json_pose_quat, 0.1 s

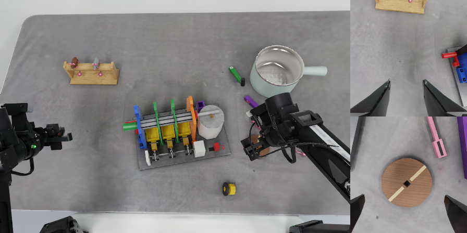R 277 -229 66, 17 9 -98, 46 -89 0, 88. L 251 332 214, 59 -9 -80, 2 -99 12, 33. Camera -1 2 866, 41 4 -91, 2 -100 -3
{"right": {"position": [0.277, -0.229, 0.066], "rotation": [0.022, -0.967, -0.235, -0.094], "gripper": 0.088}, "left": {"position": [0.251, 0.332, 0.214], "rotation": [0.057, 0.948, 0.027, 0.311], "gripper": 0.033}}

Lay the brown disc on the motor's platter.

{"right": {"position": [0.278, -0.231, 0.061], "rotation": [0.021, -0.967, -0.239, -0.089]}, "left": {"rotation": [0.056, 0.948, 0.027, 0.311], "gripper": 0.034}}
